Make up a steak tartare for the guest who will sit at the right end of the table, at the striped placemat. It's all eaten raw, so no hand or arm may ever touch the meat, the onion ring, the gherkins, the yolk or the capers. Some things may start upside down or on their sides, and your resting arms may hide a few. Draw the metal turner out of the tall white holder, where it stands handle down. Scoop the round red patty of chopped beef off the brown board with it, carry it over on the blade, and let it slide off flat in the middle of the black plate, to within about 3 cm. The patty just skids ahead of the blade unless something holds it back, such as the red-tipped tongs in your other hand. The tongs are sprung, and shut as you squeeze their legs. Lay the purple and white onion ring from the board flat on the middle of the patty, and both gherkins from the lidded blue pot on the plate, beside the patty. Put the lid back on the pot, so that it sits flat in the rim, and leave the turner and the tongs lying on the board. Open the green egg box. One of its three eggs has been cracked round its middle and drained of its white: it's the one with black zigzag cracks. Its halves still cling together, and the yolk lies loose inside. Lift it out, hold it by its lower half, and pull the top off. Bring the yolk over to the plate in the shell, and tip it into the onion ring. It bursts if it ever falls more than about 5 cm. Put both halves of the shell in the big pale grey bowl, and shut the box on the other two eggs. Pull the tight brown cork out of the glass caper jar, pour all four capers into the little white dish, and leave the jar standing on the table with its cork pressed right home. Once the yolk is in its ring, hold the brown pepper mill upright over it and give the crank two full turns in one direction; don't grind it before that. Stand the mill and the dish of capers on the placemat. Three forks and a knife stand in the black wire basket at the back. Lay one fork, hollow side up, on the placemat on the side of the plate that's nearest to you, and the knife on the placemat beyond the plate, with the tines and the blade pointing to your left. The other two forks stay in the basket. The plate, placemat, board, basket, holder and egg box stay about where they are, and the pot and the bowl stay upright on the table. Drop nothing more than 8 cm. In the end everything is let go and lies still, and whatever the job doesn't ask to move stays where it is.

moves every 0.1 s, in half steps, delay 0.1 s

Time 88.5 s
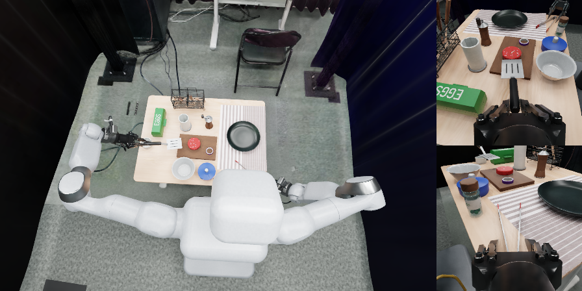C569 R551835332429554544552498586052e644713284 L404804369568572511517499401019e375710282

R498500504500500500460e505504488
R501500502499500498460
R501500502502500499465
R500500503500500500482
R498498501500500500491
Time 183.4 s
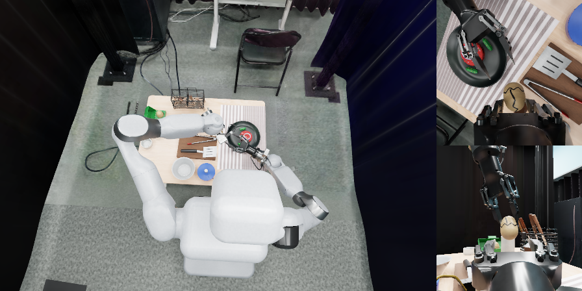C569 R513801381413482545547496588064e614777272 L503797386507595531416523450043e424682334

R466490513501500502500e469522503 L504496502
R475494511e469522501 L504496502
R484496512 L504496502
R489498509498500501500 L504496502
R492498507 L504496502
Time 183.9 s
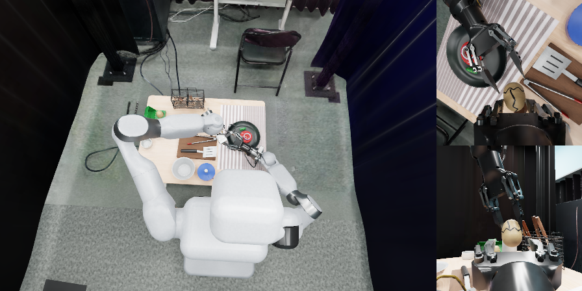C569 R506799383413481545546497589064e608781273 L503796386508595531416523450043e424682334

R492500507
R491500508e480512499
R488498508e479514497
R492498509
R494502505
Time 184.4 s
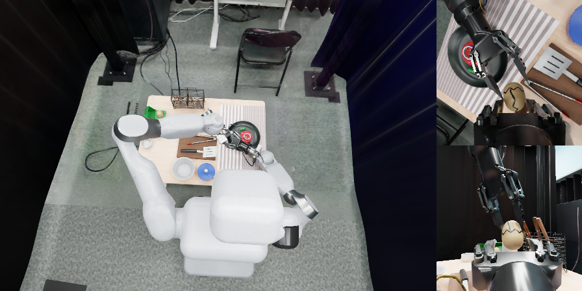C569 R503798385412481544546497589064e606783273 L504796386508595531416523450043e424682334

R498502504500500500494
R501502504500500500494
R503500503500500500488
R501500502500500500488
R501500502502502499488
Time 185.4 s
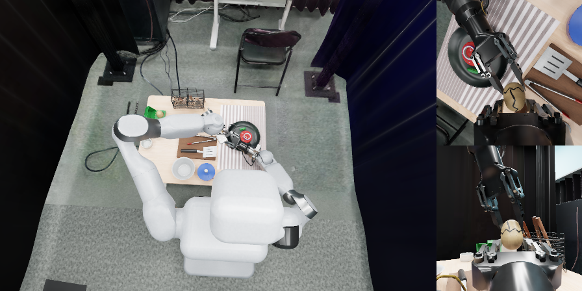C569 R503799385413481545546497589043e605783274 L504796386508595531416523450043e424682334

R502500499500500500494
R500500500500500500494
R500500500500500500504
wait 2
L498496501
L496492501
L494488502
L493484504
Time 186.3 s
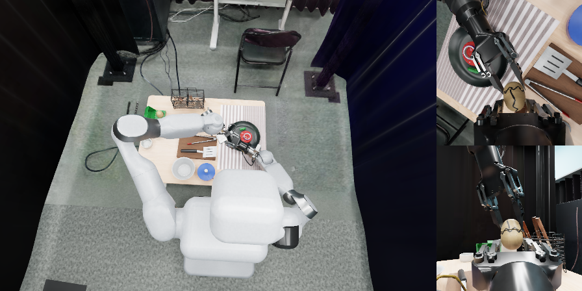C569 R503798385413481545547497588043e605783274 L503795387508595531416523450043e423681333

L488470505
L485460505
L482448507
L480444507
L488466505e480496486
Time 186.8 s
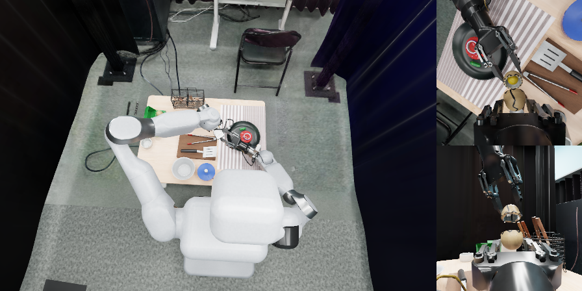C569 R503799385413481545546497588043e605783274 L499784389508595531416523450043e419678330

L497490500e489506496
L500504494
L499504496
L500504497
L500504497
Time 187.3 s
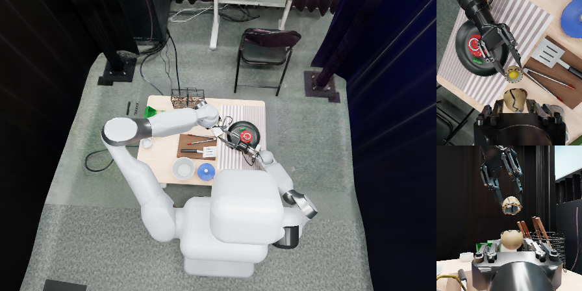C569 R503799385413481545546497588043e605783273 L499782389508595531417524450043e417677329

hold
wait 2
R523506502498500494500 L483514478
R545512503494500490500 L466528455497500503500
R535504504496500493500 L474522464495500504500
R532500504498500494500 L476520466495500504500
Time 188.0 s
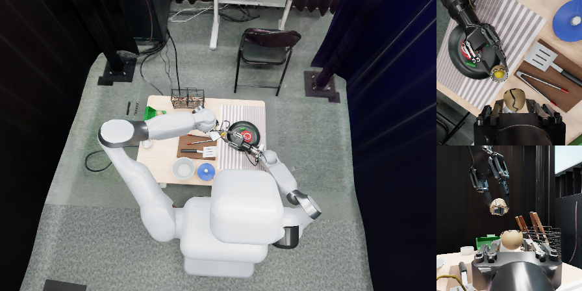C569 R509801385412487545546497589043e609780273 L495786384507595530416522450043e414678327

R544506505495500491500 L466526458495498504500
R558510508494502487500 L456534446494498505500
R535500507496500493500 L471522464e474516488
R532498507496500493500 L471520464497500503500e473520487
R545506506494502490500e519486491 L468528454494500502500
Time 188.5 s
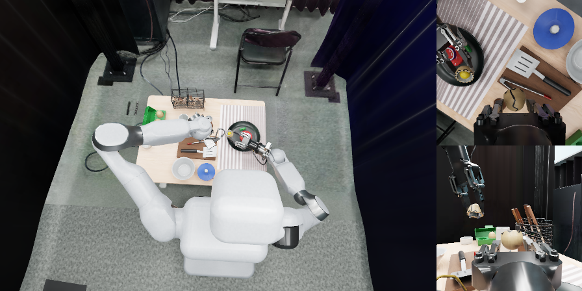C569 R519804386411496545545497589043e616776272 L487791375504596527416518449043e409680324

R558508508495502488500e523482490 L460534445493498504500
R534504505496500493500 L471524464
R536506505495500491500 L472524461494500502500
R548506506494500490500 L465530454494500502500
R558508508495502488500 L457536444493498504500
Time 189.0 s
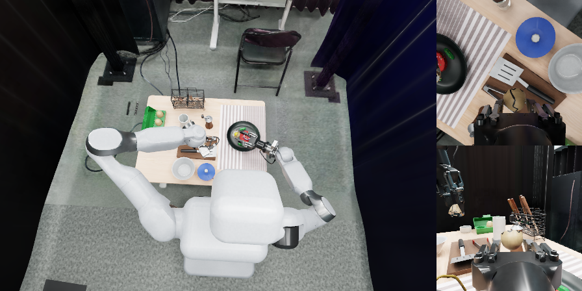C569 R530807386411507545545498589043e621772270 L479798364502597523416514447043e403683320

R536502508496502493500 L473524463
R536506508496502493500 L473522463497500503500e477520486
R546506508495500488500 L465528454495500504500e470526478
R559510510494502487500 L460536439493498504500
R539504508496502493500 L474522461
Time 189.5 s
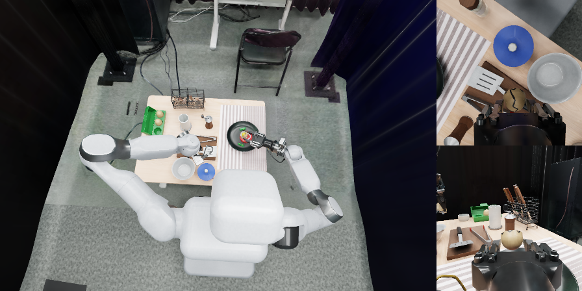C569 R541809387412518545545498589043e626766270 L471804353498598519416509446043e396687315

R536506505496500493500 L473522460494498502500
R548508506494500490500 L465528456494498502500
R559512510493502485500 L457536444493498504500
R535508507495502491500 L473524460
R511500504e499504498 L476528463494500502500
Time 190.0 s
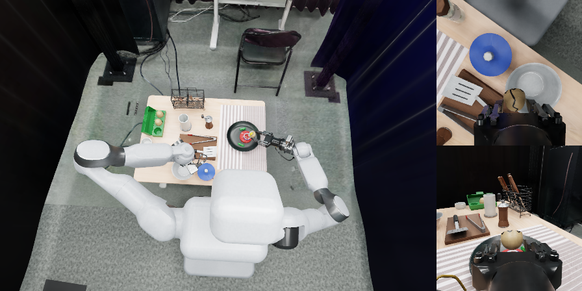C569 R553812389415529544546498589043e630762271 L462811342496599514417504445043e391691310

L470536460495500504500
L465542451494498502500e477532480
L480526467e483526483
L493530482
L498536494
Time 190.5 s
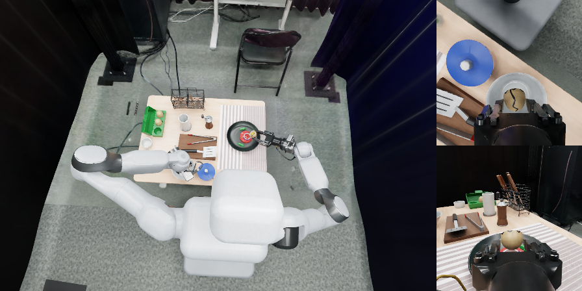C569 R553812389415529544546499589043e630762270 L457818335494599512417502444043e387695307

L493538492
L495530494
L496524495
L497520497e501522507
L497518497e500520506
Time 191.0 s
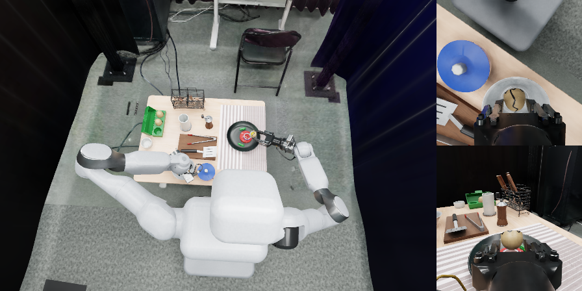C569 R553812389415529544546499589043e630762270 L456826334494599512417502445043e389698310

L500514500
L498514501
L500512503
L500514500
L500510500
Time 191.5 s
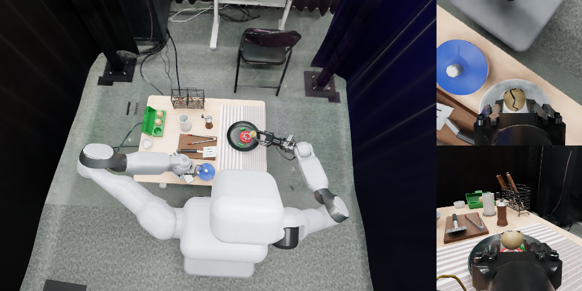C569 R553812389415529544546499589043e630762270 L456829334494599512417502445043e389701311

L499504498
hold
L500500500498500501514
L500500500498500501513
L500500500500500500509e497510497
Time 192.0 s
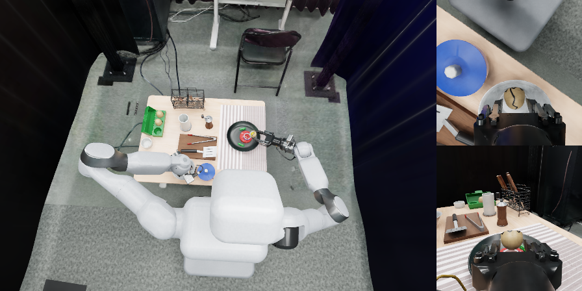C569 R553812389415529544546499589043e630762270 L456830334494599511417501445053e390701311

Le496510495
hold
hold
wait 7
R500506500498500494500
R500512500494500487500
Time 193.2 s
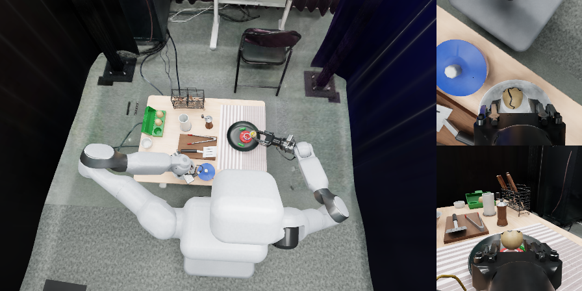C569 R553812389415530544546499589043e630762271 L456830334494599511417501445054e389702311

R501514502492498478500
R500514500489498475500
R498512501489500475500
R497516500489498475500
R496514498489498475500
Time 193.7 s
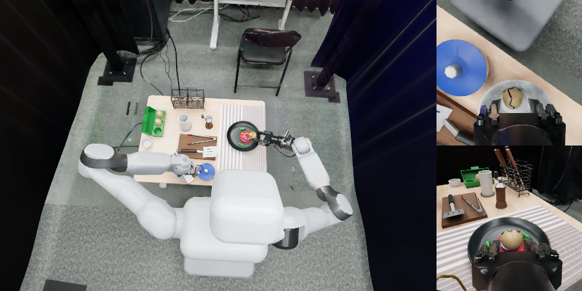C569 R554818389424551540546499589043e632758273 L456830334494599511417501445054e389702311

R497512500489500475500
R497506500491498481500
R497500500494498484500
R498502501491500484500
R496500501493500485500
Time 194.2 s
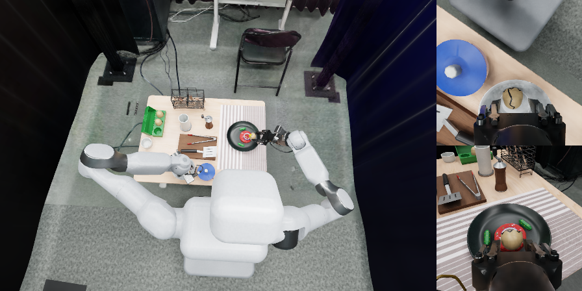C569 R555821388437570533545499589043e632754279 L456830334494599511417501445054e389702311

R497498503494498484500
R499500498493498485500
R496498501493500485500
R497502500493500482500
R494498500493498485500
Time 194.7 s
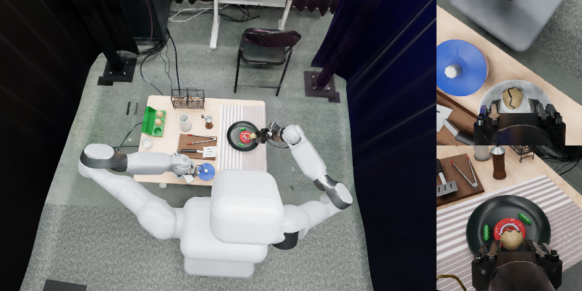C569 R555821388448581528545498589043e631751285 L456830334494599511417501445054e389702311

R497496500494498487500
R501496502494498487500
R498498501493498485500e514432546
R500498503493500485500e522382563
R515500503494500481500
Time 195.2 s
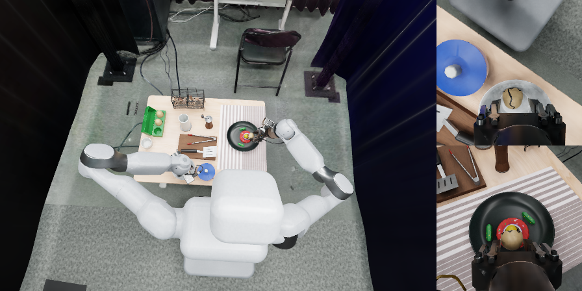C569 R553820388457588522544500590043e631741296 L456830334494599511417501445054e389702311

R515500503494500481500
R510500502493500482500
R510498505494500484500
R512498505496500483500
R512498505493500482500e462412551
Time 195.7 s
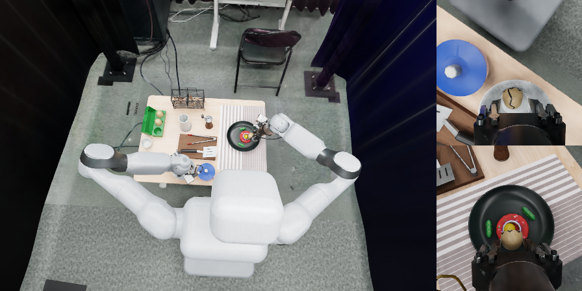C569 R554821387468593516544499590043e629717309 L456830334494599511417501445054e389702311

R511498504493500482500
R513498509498500489500
R512500505
R510502502
R505500503
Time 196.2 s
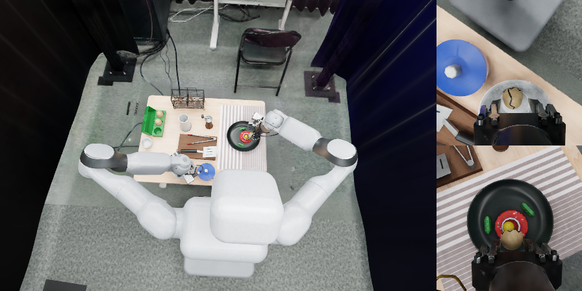C569 R554820388477596512543499590043e623704316 L456830334494599511417501445054e389702311

R505482503
R505464503
R503454503
R503458500
R503476500
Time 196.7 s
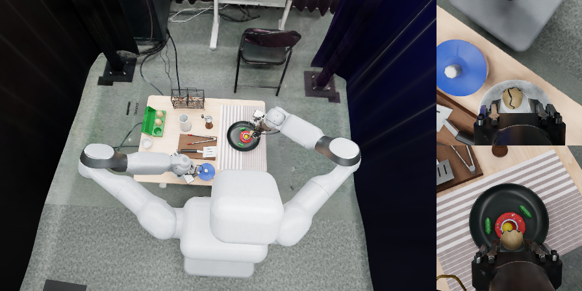C569 R555812388477596513544499590043e623699316 L456830334494599511417501445054e389702311

R503494500
R505502496
R504502499
R504502499
R504500502
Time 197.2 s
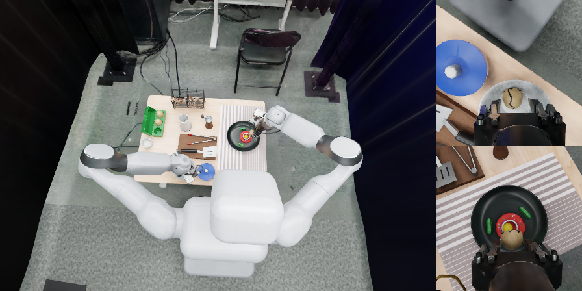C569 R555811388477596513543499590043e622697316 L456830334494599511417501445054e389702311

R504500502
R504500502
R504500502
R504500502
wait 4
R474500488500502503500 L500476500
R446502478500504506500 L502454499
R432502467500502506500 L501440510503498500500
R433502465500502506500 L495438515503496500500
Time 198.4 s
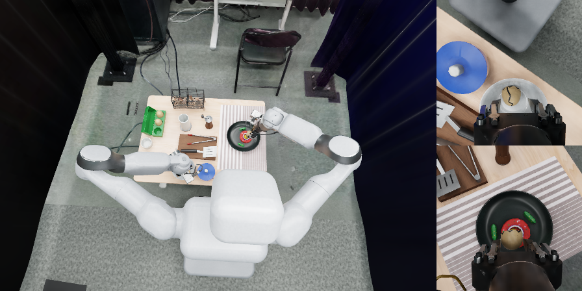C569 R548811386474596513546500589043e621696317 L456824333493599511417500444054e387700308

R434502467500500506500 L492440518503496500500
R434504467500500506500 L478458535503490500500e480500465
R432502467498502507500e476488518 L464474553501484502500e482508470
R430502465498502507500e470486521 L456484562501480502500
R462502480 L474490541503488500500
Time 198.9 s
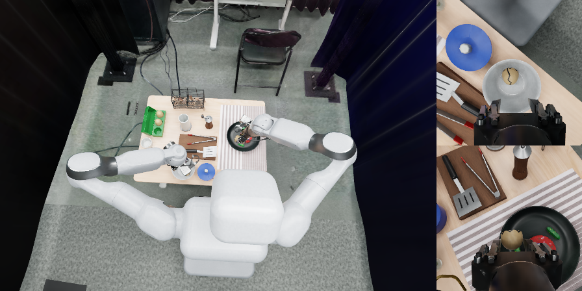C569 R529812378469594514549504587043e615693321 L449813342491599510423500436054e383697300

R463502479500500503500 L472490540503488500494
R448502476500502506500e473488518 L461488550501484502494
R429502464498500507500e461482523 L451486563501480502500
R460502479 L470490542501488502500
R462502480500502503500 L469490543501488502500
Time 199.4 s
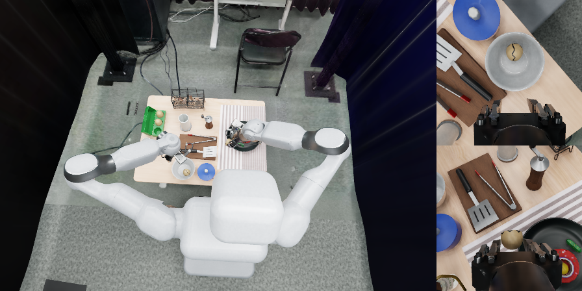C569 R518812372466593514550506586043e609691325 L440811353489599510431500427049e382697299

R448502476500504506500e466486519 L461488550501486502500
R429502464498500507500e454480524 L453484565504482502500
R463502479 L472490540501488502500
R463502479500502503500 L470490542501488502495
R447502475500504506500e459488517 L462488551501484502495e504506510
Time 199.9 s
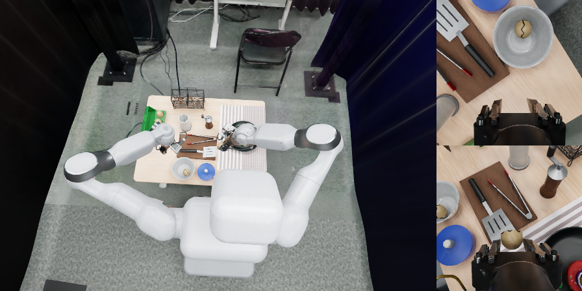C569 R506812368463592515553508584043e601689329 L432809363487599508440499420047e383697300

R430502462498500507500e450486522 L453486562503482503500
R463502479 L472492538501488502500
R462502480498502504500 L470492539501488502500
R444500475498504507500 L462490548501484502500
R432500464498502507500e462512517 L453488559501482502500
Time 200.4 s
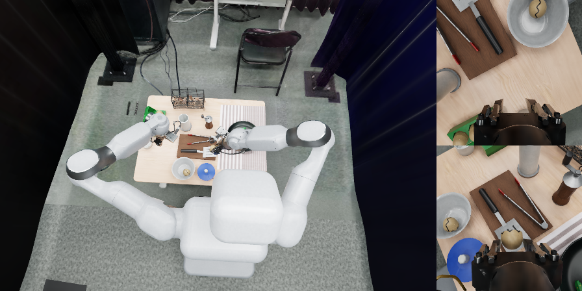C569 R494813363459590515555511583043e594688333 L424806373485598508450499413044e384697302

R455500475e472504511 L469492537500488500500
R456502477500500503500 L467492539501488502494
R444502475500502506500 L462490548500486503494
R432500467498502507500 L455486561500482503500
R459500477e492532509 L470492539501488502500
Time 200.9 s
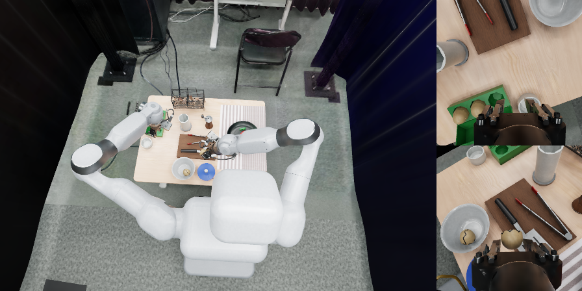C569 R479813356455588516557514581043e586692337 L413804387482598505463498407039e388696308

R456500477500500506500e495540510 L469492537501488502500
R444502472498502507500 L461492547501484502500
R433500465498502507500 L453486562503482503500
R457498481e491542508 L470492539501488502500
R457500481500502506500e495554507 L470492539501488502494
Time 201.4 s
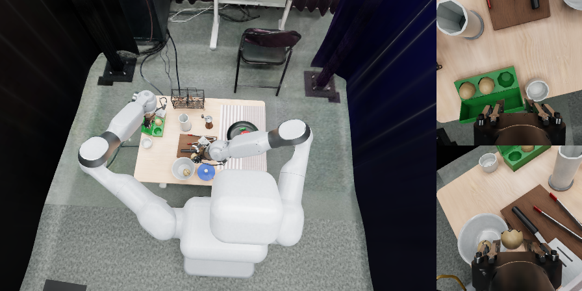C569 R468813351452586516557516580043e581699339 L405802396481598504474499403039e392697313

R443502477498504507500 L461490547500484500494
R432500467498502507500 L453486559501482502500
R457498481e487548503 L467492539501488502500e528494529
R463506485498502504500e494562500 L469492537501488502500e532496531
R453514482498504507500 L455488549501484504500
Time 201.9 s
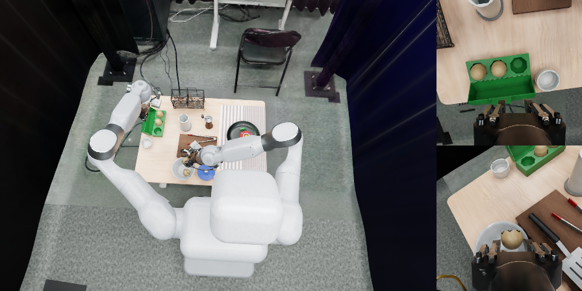C569 R456814346449584517558519579043e576711341 L397800407480598502485499401033e398697321

R447514475500502506500 L454486553501482504500
R466510485e485554497 L468494536501486502500
R483520493e503562492 L483496517501494502500
R492532497 L495498504
R496532498
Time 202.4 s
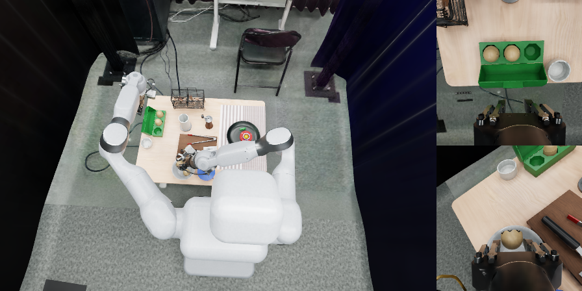C569 R448818342447583518559521578043e573724340 L390798415478598501495499400033e405700327

R497526500e505540490
R500524497e509544489 Le508486503
R497512497 Le510484505
R497506500 L494496502
R498508501 L497498503
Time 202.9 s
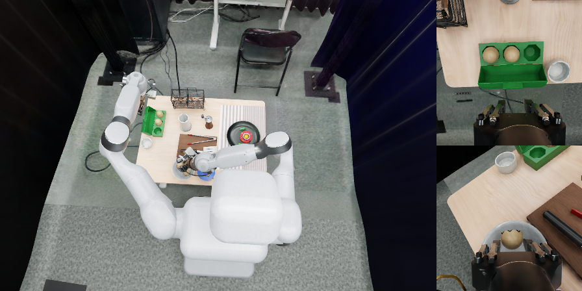C569 R448824342447583518559521578043e573732338 L390798415478598500495499400033e406698328

R499512498e506526492
R497514497e508530491
R499512498
R498508501
Le505488503
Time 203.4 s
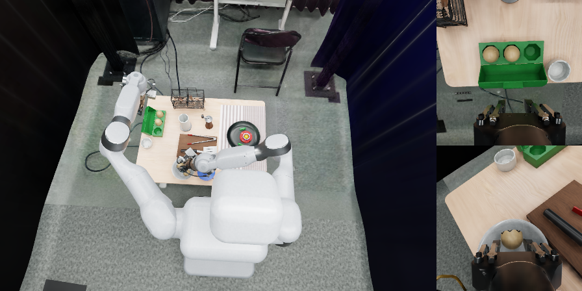C569 R447827342447583517559521578043e573735337 L390798415478598500495499400033e407698328

Le505488503
R499500498498500501514 L496496498
R499500498498500501513
R500500500500502500510
hold
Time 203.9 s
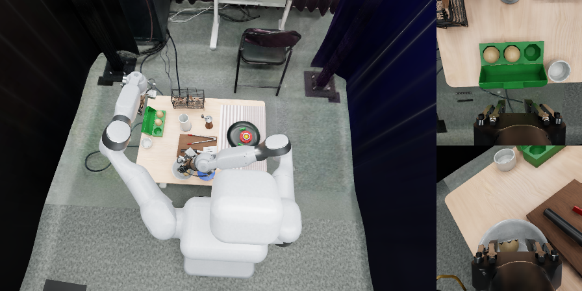C569 R447827342447583517559521578054e574736337 L390798415478598501494499400033e407696329

hold
hold
R497498497
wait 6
L496520501
L491542502
L489564496
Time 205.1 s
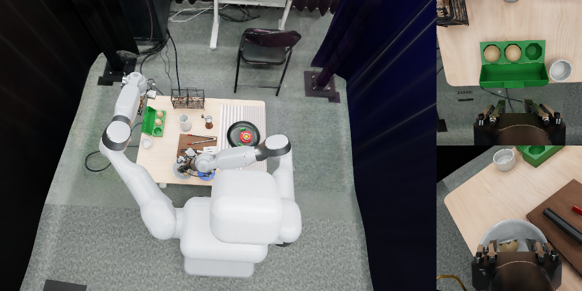C569 R447827342447583518559521578055e573736337 L389801415478597501495500400033e408699329

L489572496
L489564496
L493552498
L506528500
L518510500
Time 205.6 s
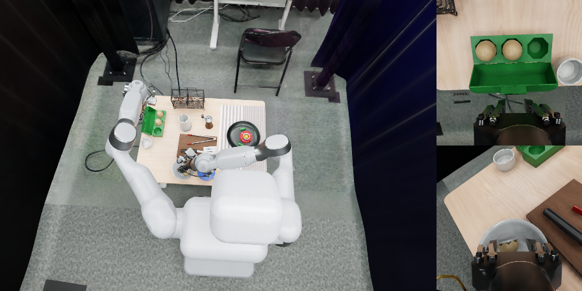C569 R447827342447583518559521578055e573736337 L386815414477597500495499400033e409705331

L525494502
L527488503501500502500
L534484502
L538482499500502503500
L546484498500502506500
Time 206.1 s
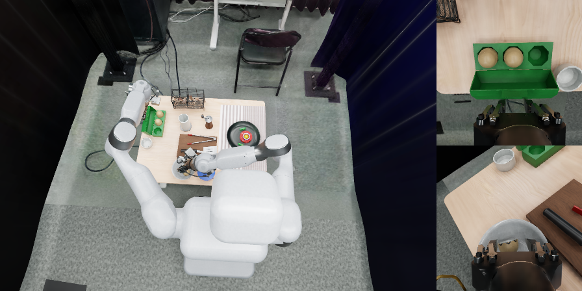C569 R447827342447583518559521578055e573736337 L392812415476597501496500400033e410703331

L551488498500502506500
L558496497498502504500
L556500497500502506500
L553506497500502506500
L553512497500502506500
